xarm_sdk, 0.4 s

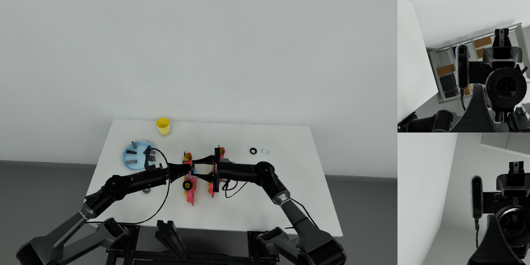R 170 -11 373, 5 99 -9, -97 3 -25, 37. L 163 23 381, 35 -93 -8, -26 -18 95, 58. Camera -134 -39 1023, 57 3 -82, 5 -100 -1
right.set_servo_cartesian([170.4, -10.5, 372.7, -109.0, 74.4, -21.3])
right.set_gripper_position(314)
left.set_servo_cartesian([162.8, 22.9, 380.6, 94.8, -17.9, 18.9])
left.set_gripper_position(492)

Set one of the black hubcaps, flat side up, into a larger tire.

right.set_servo_cartesian([170.3, -10.5, 372.7, -108.9, 74.4, -21.2])
right.set_gripper_position(217)
left.set_servo_cartesian([168.2, 11.2, 378.0, 95.7, -18.2, 18.7])
left.set_gripper_position(497)
